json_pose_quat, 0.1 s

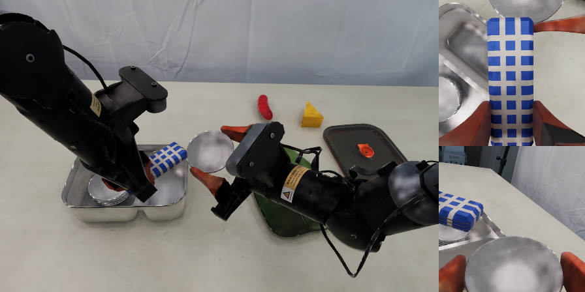R 315 -2 150, 62 76 -20, 78 -55 30, 77. L 253 102 168, 23 -24 -94, -75 -67 -1, 33. Camera -7 -6 485, 71 -1 -70, 1 -100 2
{"right": {"position": [0.315, -0.002, 0.150], "rotation": [0.178, -0.639, -0.438, -0.607], "gripper": 0.077}, "left": {"position": [0.253, 0.102, 0.168], "rotation": [0.063, 0.900, -0.403, 0.154], "gripper": 0.033}}

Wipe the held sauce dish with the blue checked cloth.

{"right": {"position": [0.318, -0.005, 0.151], "rotation": [0.175, -0.642, -0.433, -0.608], "gripper": 0.065}, "left": {"position": [0.257, 0.096, 0.163], "rotation": [0.057, 0.903, -0.405, 0.133], "gripper": 0.020}}
